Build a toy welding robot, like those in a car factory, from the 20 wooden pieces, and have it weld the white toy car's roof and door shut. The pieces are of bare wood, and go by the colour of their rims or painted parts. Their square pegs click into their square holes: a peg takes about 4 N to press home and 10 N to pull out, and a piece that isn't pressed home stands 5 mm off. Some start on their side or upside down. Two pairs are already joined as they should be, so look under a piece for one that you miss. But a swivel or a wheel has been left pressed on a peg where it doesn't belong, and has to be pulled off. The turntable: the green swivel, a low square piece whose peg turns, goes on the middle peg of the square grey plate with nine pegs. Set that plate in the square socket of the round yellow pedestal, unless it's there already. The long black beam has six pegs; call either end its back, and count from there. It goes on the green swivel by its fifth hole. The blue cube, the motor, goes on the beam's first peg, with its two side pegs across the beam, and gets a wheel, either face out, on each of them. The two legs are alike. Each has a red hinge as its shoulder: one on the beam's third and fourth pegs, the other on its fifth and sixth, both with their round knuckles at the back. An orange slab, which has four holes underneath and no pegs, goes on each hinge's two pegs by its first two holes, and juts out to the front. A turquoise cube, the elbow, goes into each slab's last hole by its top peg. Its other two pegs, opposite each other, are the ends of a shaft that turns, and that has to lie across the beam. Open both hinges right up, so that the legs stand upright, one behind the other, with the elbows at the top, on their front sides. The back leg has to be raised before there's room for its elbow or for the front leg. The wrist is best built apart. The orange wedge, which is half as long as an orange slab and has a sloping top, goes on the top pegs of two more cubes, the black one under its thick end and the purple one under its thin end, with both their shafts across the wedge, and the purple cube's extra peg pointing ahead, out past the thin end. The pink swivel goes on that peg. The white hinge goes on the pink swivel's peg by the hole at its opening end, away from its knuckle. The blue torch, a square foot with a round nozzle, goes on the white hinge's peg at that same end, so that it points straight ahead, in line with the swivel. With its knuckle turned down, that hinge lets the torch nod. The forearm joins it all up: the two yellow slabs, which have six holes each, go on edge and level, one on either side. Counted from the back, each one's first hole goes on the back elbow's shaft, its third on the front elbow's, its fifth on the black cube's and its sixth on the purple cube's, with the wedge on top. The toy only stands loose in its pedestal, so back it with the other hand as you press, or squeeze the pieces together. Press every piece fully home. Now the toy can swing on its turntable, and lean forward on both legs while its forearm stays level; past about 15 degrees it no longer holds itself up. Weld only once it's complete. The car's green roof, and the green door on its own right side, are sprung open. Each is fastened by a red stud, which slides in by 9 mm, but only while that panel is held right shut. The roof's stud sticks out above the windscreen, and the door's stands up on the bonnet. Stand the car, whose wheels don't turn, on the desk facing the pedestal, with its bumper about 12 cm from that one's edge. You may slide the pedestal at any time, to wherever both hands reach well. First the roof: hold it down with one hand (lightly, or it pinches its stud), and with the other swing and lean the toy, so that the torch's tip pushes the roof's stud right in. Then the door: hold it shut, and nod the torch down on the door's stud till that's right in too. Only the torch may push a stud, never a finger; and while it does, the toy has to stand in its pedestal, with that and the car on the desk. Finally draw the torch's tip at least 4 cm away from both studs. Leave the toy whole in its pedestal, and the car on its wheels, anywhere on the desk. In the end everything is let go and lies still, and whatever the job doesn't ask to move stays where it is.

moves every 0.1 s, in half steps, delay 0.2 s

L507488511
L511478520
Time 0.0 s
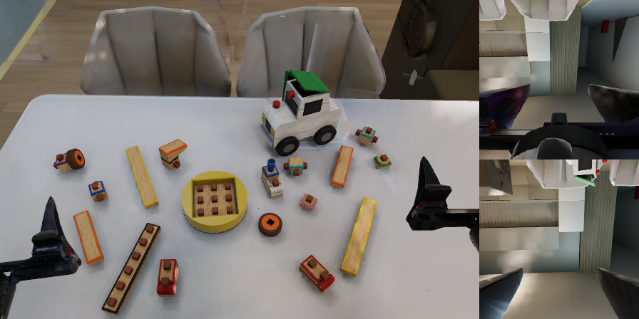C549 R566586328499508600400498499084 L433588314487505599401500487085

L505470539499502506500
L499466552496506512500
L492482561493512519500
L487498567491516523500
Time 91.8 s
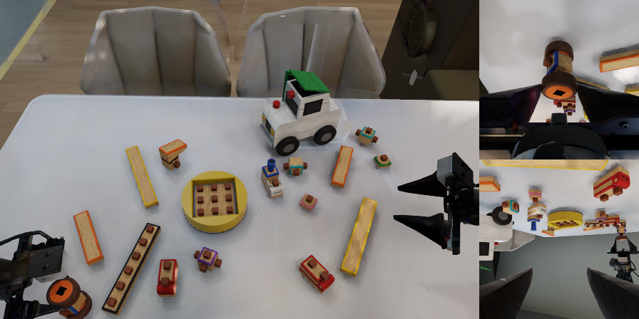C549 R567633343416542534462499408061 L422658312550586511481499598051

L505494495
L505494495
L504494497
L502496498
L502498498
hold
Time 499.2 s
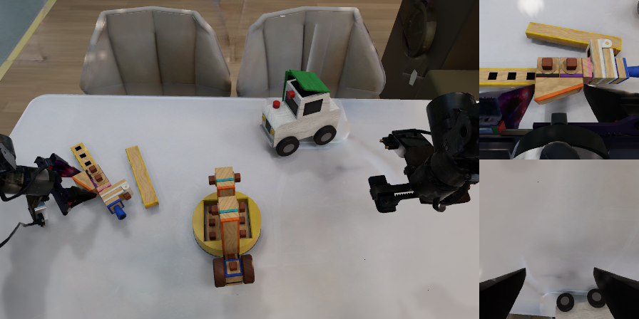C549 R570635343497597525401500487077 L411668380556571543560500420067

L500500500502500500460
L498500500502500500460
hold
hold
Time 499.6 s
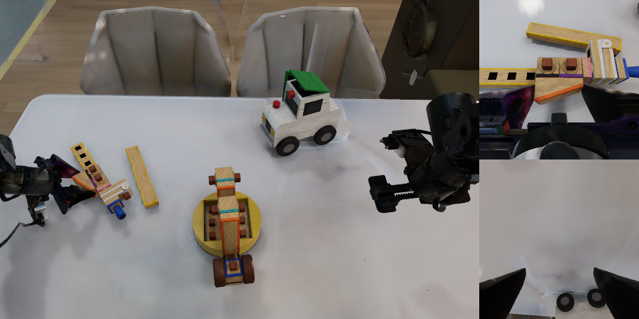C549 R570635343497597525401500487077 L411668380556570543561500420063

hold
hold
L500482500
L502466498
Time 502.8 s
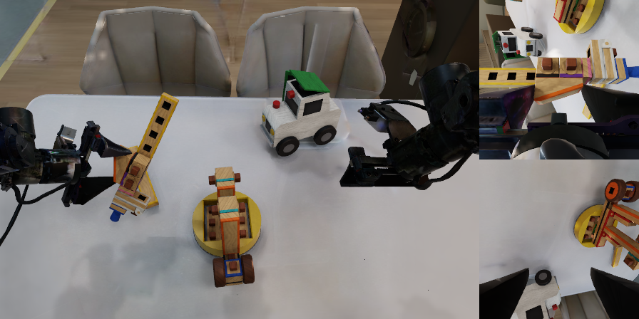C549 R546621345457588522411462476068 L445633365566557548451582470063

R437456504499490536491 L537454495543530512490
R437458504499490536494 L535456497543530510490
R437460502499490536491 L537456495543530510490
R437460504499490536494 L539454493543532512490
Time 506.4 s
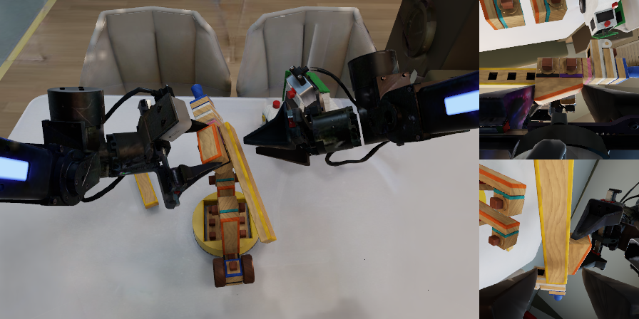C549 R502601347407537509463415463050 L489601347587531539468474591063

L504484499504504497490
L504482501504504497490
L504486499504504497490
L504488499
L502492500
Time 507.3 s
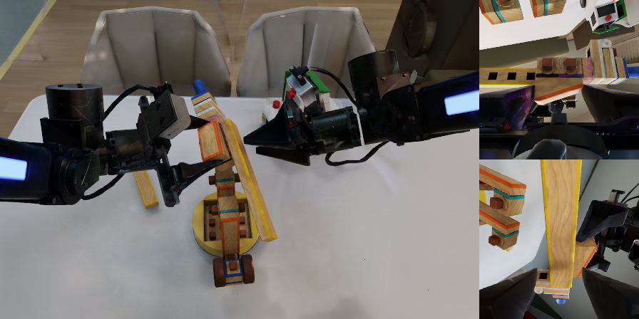C549 R502601347407537509463415463050 L489599347588529538469472591063

R492504501
R486508500498500502500
R488506500
R490504503
R488504502
R486506502
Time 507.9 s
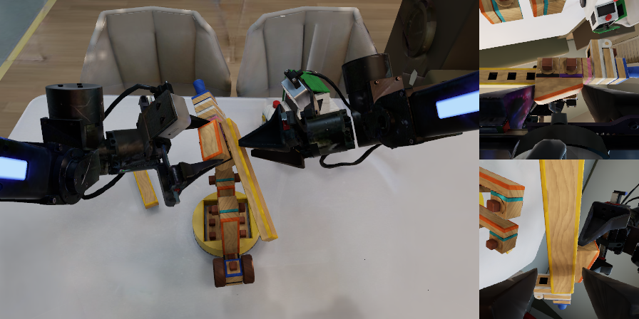C549 R500602347407536508463414464050 L489599347588528538469472591063

R488504502
R490504503
R490502503
R494502503502500500460
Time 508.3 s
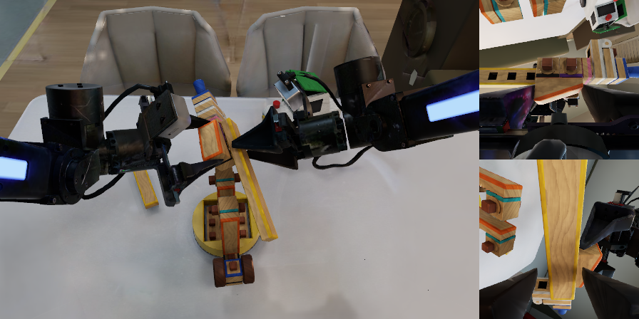C549 R498603347407536508463414464050 L490599347588528538470472591063

R497500504502500500460
R499500504500502500464
R501502506500504498469
R501502506500502498469
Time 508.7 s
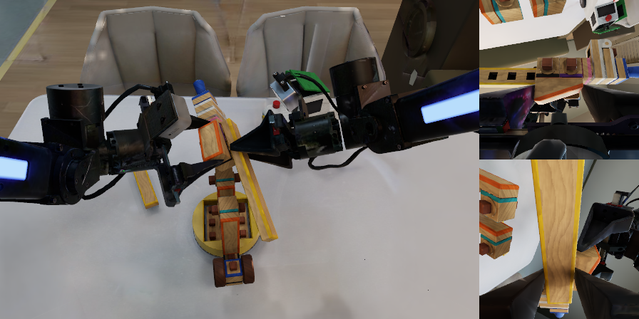C549 R496603347407535507465414463031 L490599347588529538469473591063

R501502504500502498469
R501502504
R501502504
R501502504
R501502504
R501502504
R501502504
R502502502
R502502502
R502502502
R502502502
R502502502
R502502502
R502502502
L500500498500500500521
L500500498500500500521
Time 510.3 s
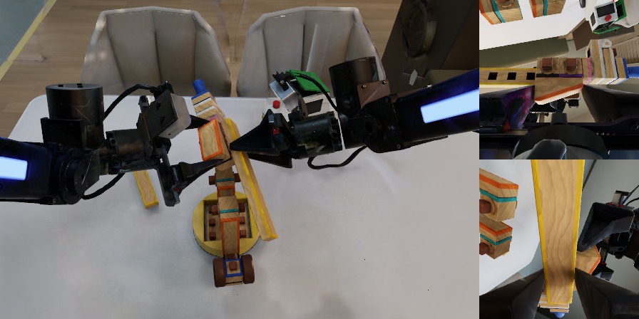C549 R496603347407535507465414464031 L489599347588529538469472591063

L500502498500500500518
R488482482498488512490 L495514505496494503500
R487480480500486512490 L493514505496494503500
R490482485501488510490 L496512503496496503500
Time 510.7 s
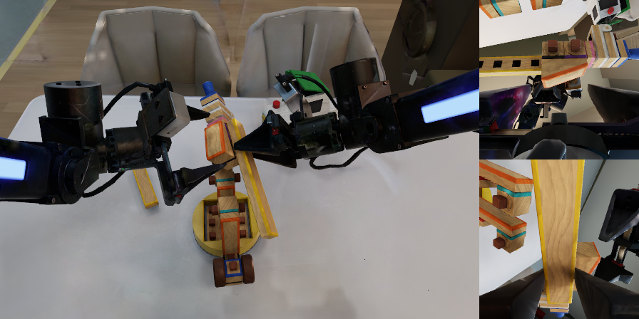C549 R498606350410541513458416466031 L490597347589526537471471591083

R508482489501492506490 L480504495
R525482493 L467496488
R540490503497500506490 L450486479
R543496510495500509490 L443486470
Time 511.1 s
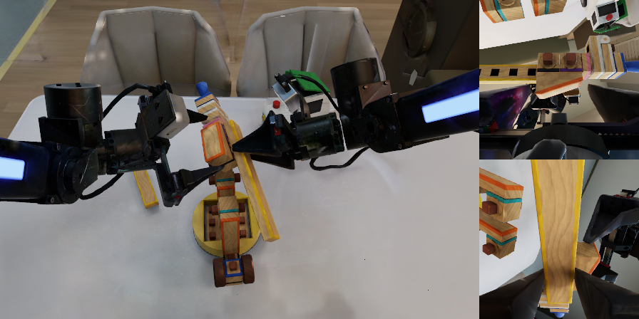C549 R498604347407537508463414465031 L488598347588529538469473591083

R534510517492500511490 L436496469496496501500
R524522519490500513490 L432506469492490503500
R518518519492500513490 L439508474490488503500
R513516522492502515490 L439512476488486500500
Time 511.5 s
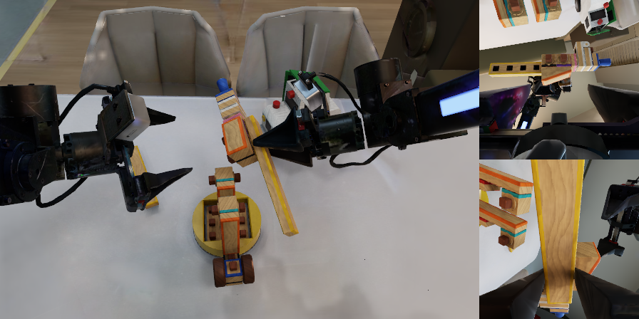C549 R505605350406533509466411469031 L476596343586530541466473590083

R511518526492502515490 L434516477488486500500
R509520525490502513490 L438518480488486500500
R509520525490502513490 L440518478490486501500
R507520525490500515490 L436520477490486501500
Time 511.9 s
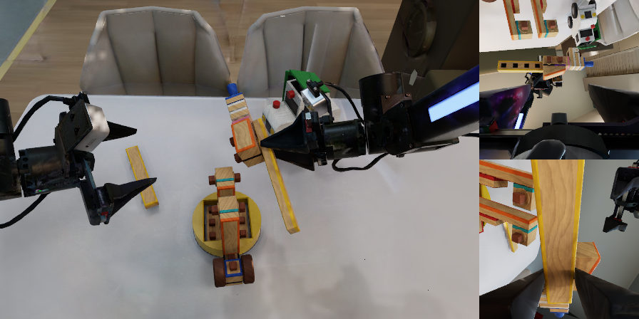C549 R508610355404527509472407475031 L463598340581534548457479588083

R507522523490500515490 L438520480490486501500
R505522523490502513490 L438520480490486501500
R503522525490502515490 L434518483490484503500
R503522525492502513490 L438516484490486503500
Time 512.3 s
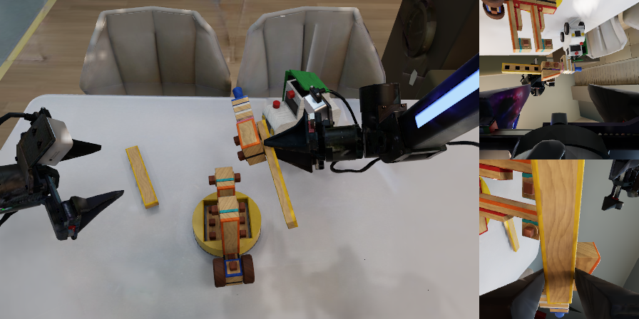C549 R509616359403520510478404481031 L451603336575539554447485584083

R501522524492502513490 L438520484490486503500
R501524524490502513490 L434522483490484503500
R499524524490502513490 L436522483490484503500
R497526526488502513490 L436520483490486503500
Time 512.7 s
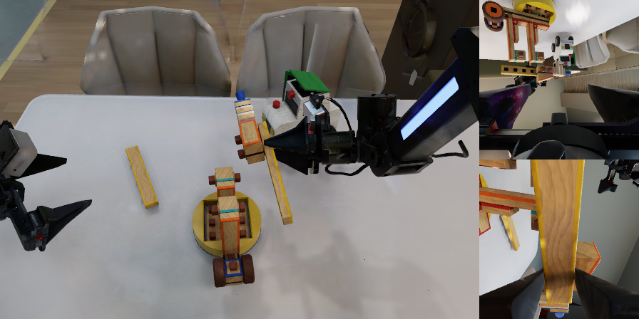C549 R509621364401513511485402487031 L438606334568544559439490578083

R492528529488504515490 L434520483490486503500
R493524521490504513490 L448516485492488503500
R483522520490504513490 L479514489496496501500
R474524525488504515490 L499512494
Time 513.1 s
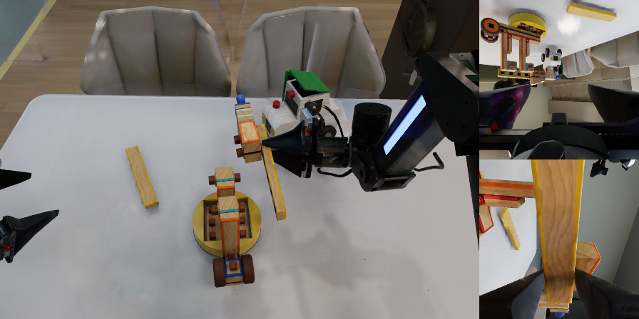C549 R509627369401506512493400494031 L425610331560549563431494572083

R465520518490504511490 L531518496501510496500
R463510507493504505490 L559526498503518492500
R477500507 L548518500503514492500
R483502506 L548514500505514493500
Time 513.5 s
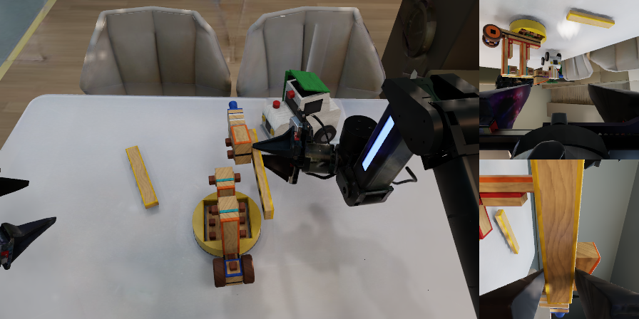C549 R503632372401500512500400499031 L427614330562550561432495573083

R485504506498506500490 L560520502505520491500
R483504504 L553518499503518490500
R491504505 L553516499503516490488
R501504506 L563520500506520489488
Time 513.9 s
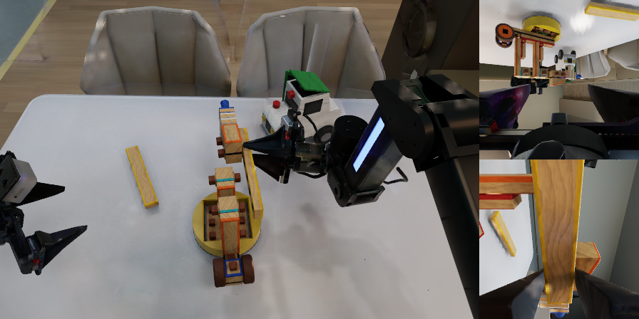C549 R500631372401499512501400499031 L435618330569547555439496579083

R503506508 L555516499503518490492
R503506506 L553516499503516490487
R503506506 L563520498506520489488
R503504504 L553516497503516490493
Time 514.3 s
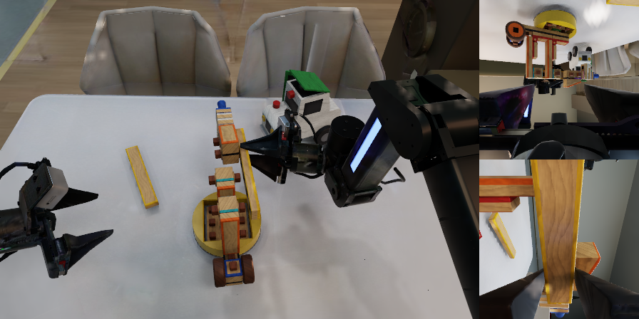C549 R498631371401499512501400499031 L446623331578543546450497587069

R502502502 L553516499503516490487
L563520500504520488488
L553516499501516490493
L552512501503516490492
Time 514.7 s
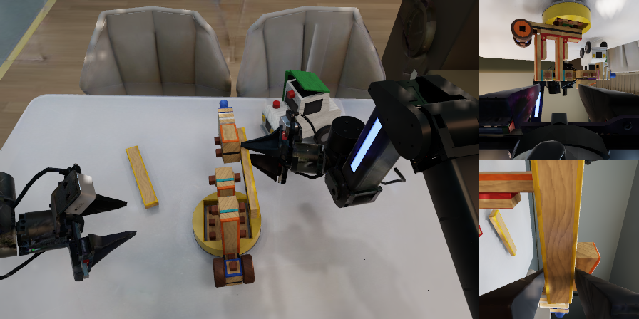C549 R499631372401499514501400500031 L457627330584539537460498592052

L560516502504520488493
L552514501504518488500
L550514501504516488500
L556516501504518488500
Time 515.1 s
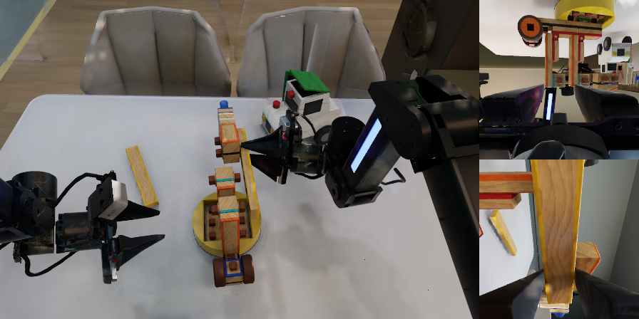C549 R499631372401499514501400500031 L468632330590534527472498596043

L552512501501516490500
L542508502501512492500
L538508501501512492500
L538508499501510494500
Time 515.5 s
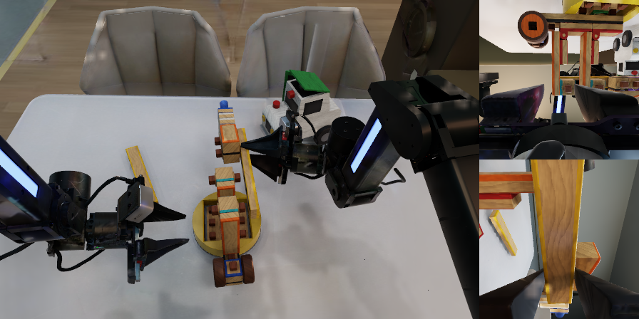C549 R499632372401500514500400500031 L476635331594530519481498598042

L531504498499508494500
L522502499501506494500
L518502498499504496500
L518500500
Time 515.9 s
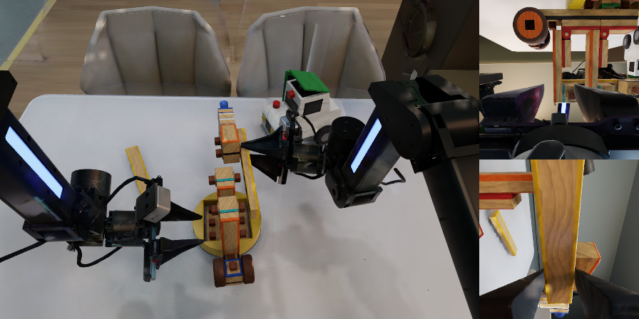C549 R499632372401500514500400500031 L483637331595528513487497599042

L516500500
L514502498
L514504498
L512504498
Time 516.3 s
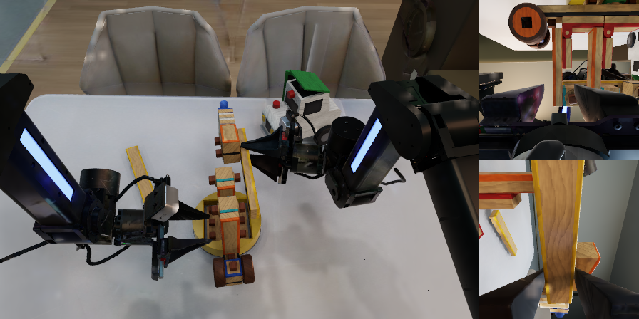C549 R499632372401500514500400500031 L486638332596526512489497599042

L506504497
L501504496
L501504496
L499504496
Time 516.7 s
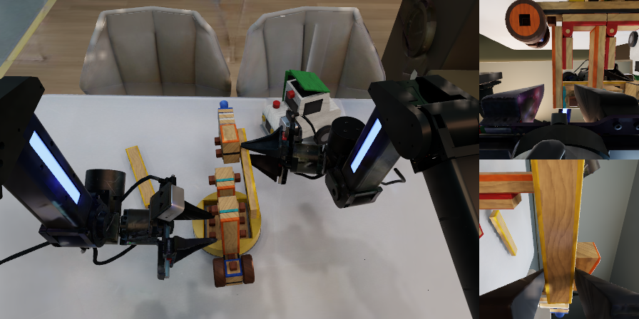C549 R499632372401500514500400500031 L488638332596526512489497599042

L499504496
L501502496
hold
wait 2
L508502499
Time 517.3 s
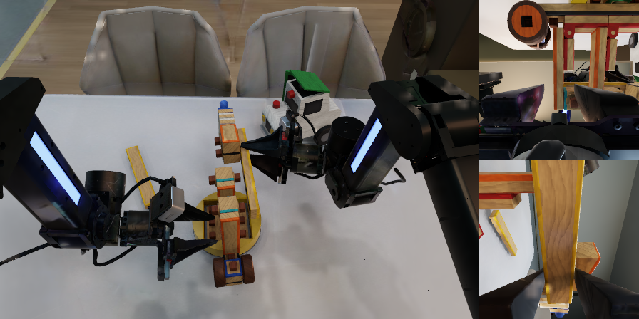C549 R499632372401500514500400500031 L488638332596526512489498599042

R498500500 L516504500
R496498499 L518504502
R496498499502500502490 L515504506
L509502505
L510502503
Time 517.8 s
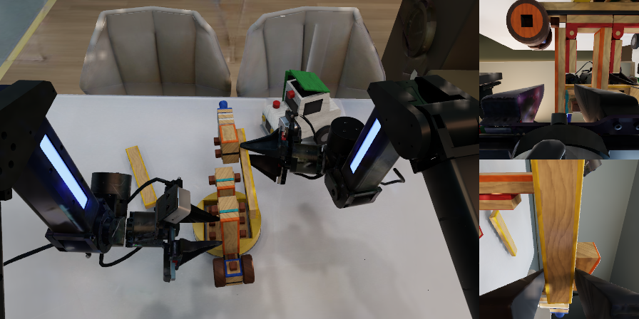C549 R498631372401499514501400500031 L490639332596526511489498599042

L514502504
L514502502
L508500503500498500460
L502500502500498500460
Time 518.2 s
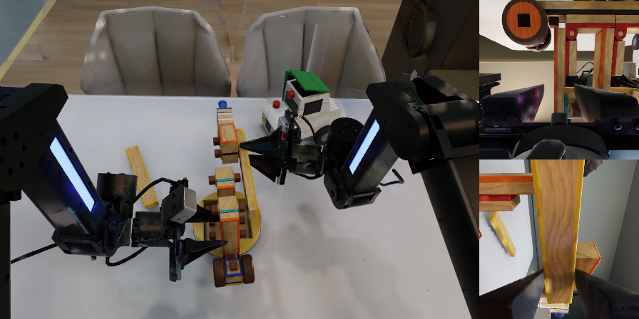C549 R498631372401499514501400500031 L492640332596527511489499599042

L502500502500500500472
L502500500500500500485
L502500500500500500485
L502500500500500500485
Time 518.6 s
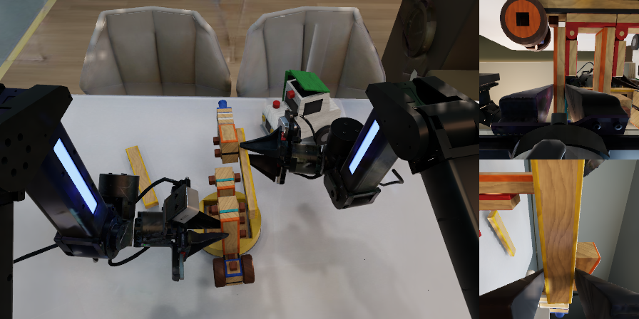C549 R498631372401498514501400499031 L493640332596527512488499599015

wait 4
R496498499498498500490
R492496499498496500490
R490498499
R492500499
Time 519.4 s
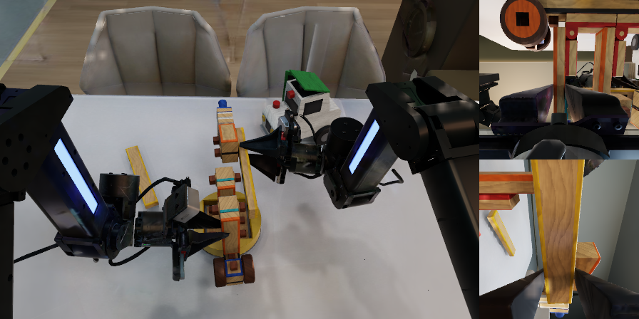C549 R498631372401498514501400499031 L493640332596527512488499599015

R496500499
R498504500
R498506500
R496506501
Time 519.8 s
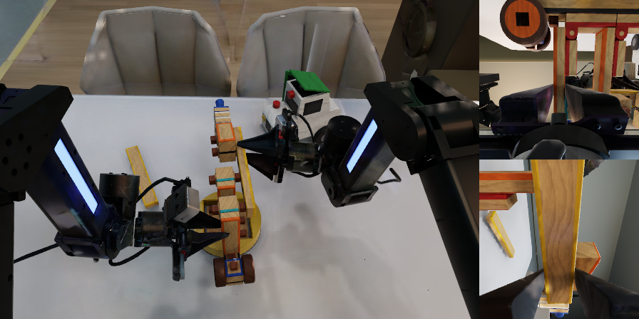C549 R497631372401498513501400500031 L493640332596527512488499599015

R496506501
R496506501
R496506499
R496504497
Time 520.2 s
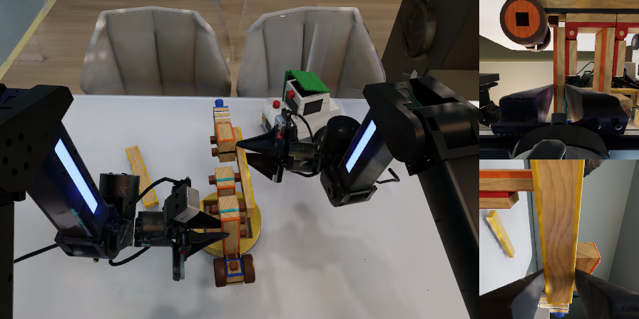C549 R497631373401498513502400499031 L493640332596527512488499599015

R497502496
R497500496
R497498494
R495496489
R495494489
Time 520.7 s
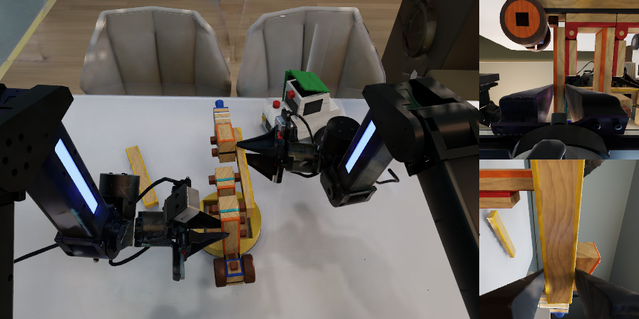C549 R497632373401498513502400500031 L493640332596527512488499599015

R495492491
R495492493
R493492493
R493492495
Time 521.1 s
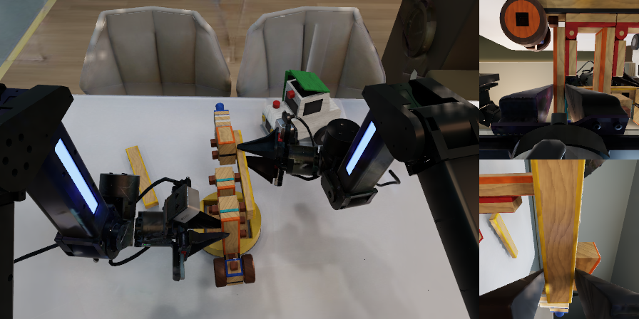C549 R497633372401499514501400502031 L493640332596527512488499599015

R492492497
R490492499
R490492501
R490492499
R492494499
R492494499
R492494499
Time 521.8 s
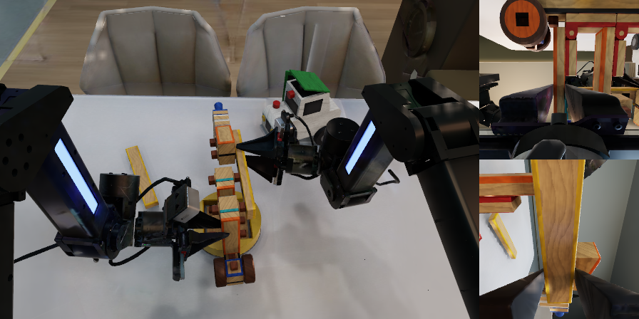C549 R496632372401499513501400501031 L493640332596527512488499599015

R492494499
R492494499
R494496499
R496496499
R496496499
R498496498
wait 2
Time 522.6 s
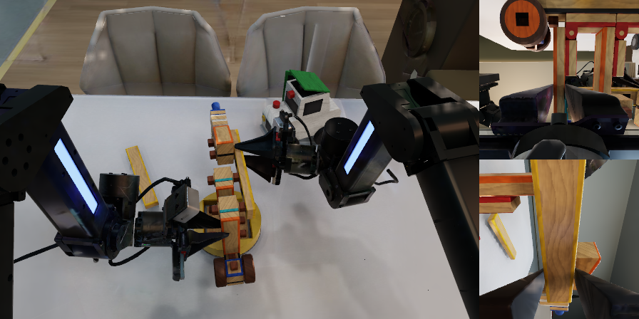C549 R495632372401499513501400500031 L493640332596527512488499599015

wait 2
R506502501
R512500502
R516500502
R520500503
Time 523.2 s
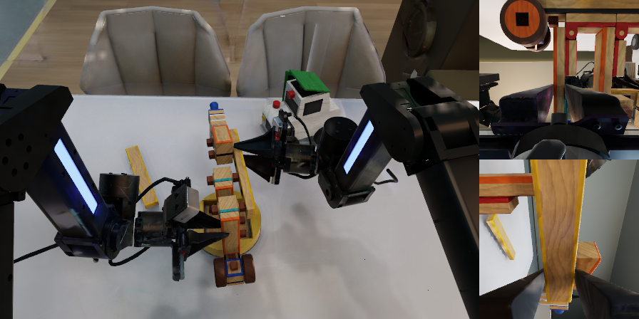C549 R495632372401499512501400500031 L493640332596527512488499599015

R516500502
R514502502
R512504502
R512504502
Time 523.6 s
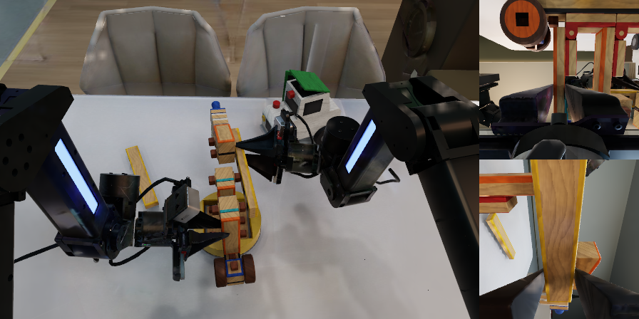C549 R496631372401499512501400500031 L493640332596527512488499599015

R508504501
R504504501
hold
hold
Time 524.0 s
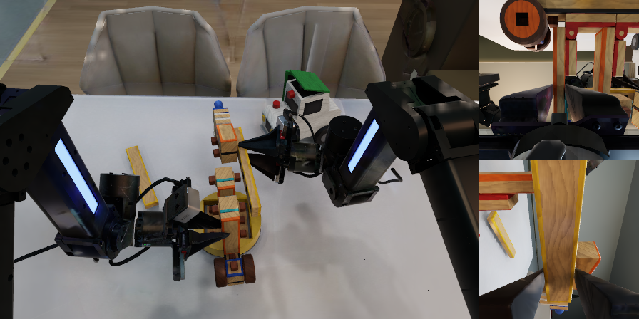C549 R497631372401499513501400500031 L493640332596527512488498599015

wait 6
R502500500500504498490
R502500500502506498490
R501498504502510498490
R501492506504510499490
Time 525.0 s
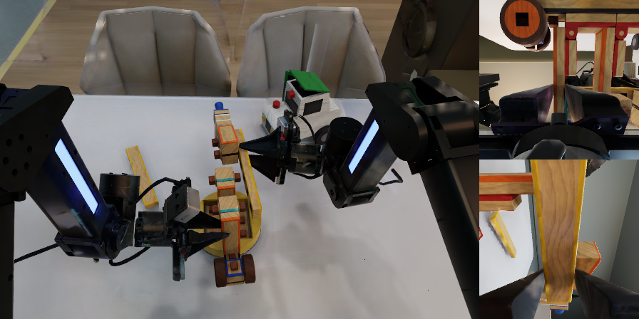C549 R498632372401499513501400500031 L493640332596527512488498599015

R501492504504510499490
R500492502504508499490
R498492502
R498490502
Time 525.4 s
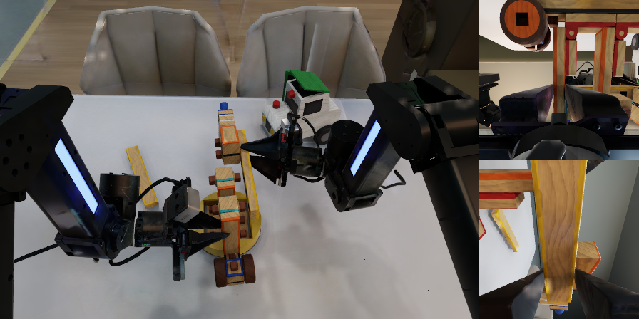C549 R499633372402501519499400500031 L493640332596527512488498599015

R498492502
R498492502
R498494502
R498496500
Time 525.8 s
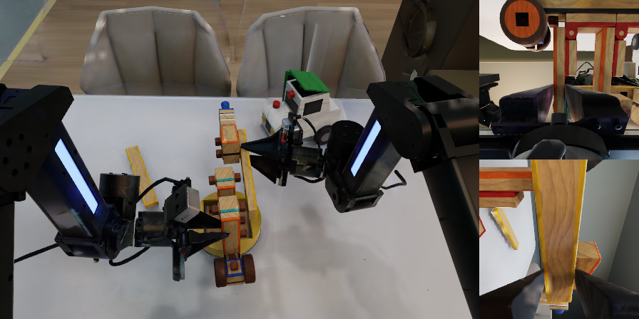C549 R499632372402501520499400499031 L493640332596527512488498599015

hold
hold
hold
hold
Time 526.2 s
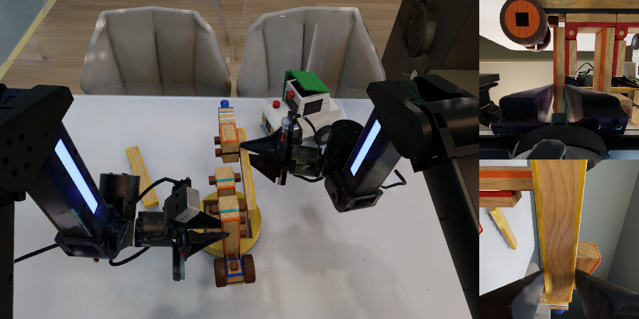C549 R498632372402500520499400499031 L493640332596527512488498599015

R500498500500500502490
R500496500497500504490
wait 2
R500506500
R500506500
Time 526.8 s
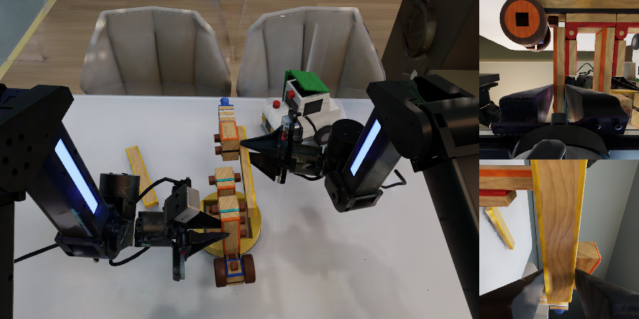C549 R498630373402499520501400498031 L493640332596527512488498599015

R500506498
hold
hold
hold
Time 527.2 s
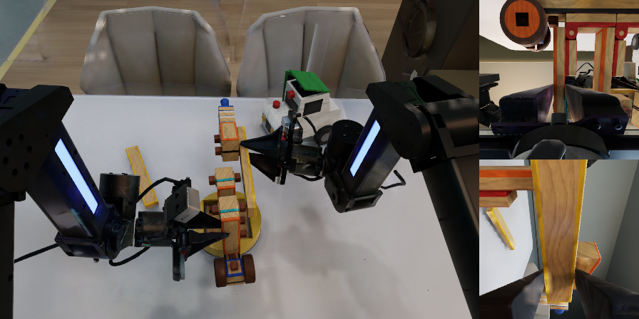C549 R498631373402499520501400499031 L493640332596527512488498599015

hold
hold
hold
R498502498
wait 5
R498500500
R498502502
R496502499
hold
R496498501
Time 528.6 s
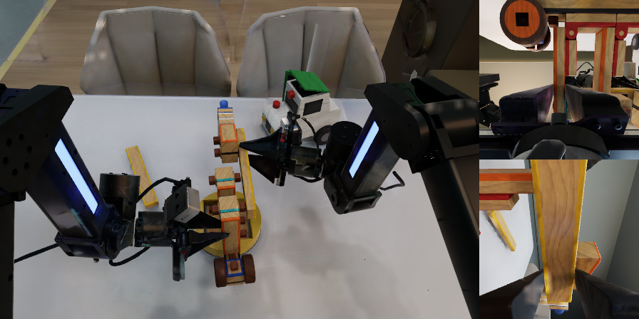C549 R498631372402499520501400499031 L493640332596527512488498599015

R496498501
R496498501
R494498501
R492498501
R494498501
R494500501
R494500501
R496498501
R496500501
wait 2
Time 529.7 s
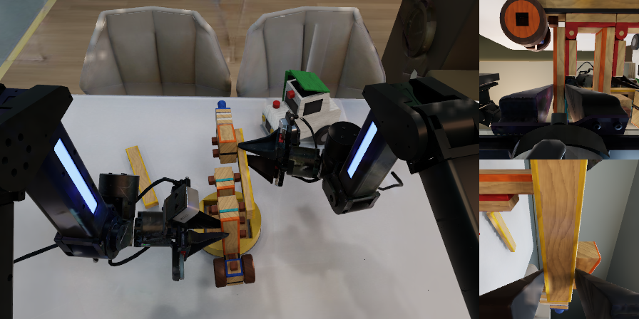C549 R497631372402499520501400499031 L493640332596526512488499599015

hold
hold
hold
hold
